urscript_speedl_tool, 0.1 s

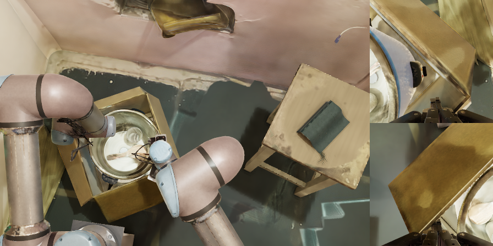R -82 1709 255, 0 100 0, -91 0 41, 0. L -428 1716 444, 0 100 -1, -91 0 42, 0. Camera 1369, 0 97 24, 100 0 0

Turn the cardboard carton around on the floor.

speedl(in_tool([0.022, -0.001, 0.000, -0.01, -0.04, 0.14]), a=5) # right
rq_move(255) # right
speedl(in_tool([-0.031, -0.010, 0.005, 0.00, 0.00, 0.12]), a=5) # left
rq_move(254) # left
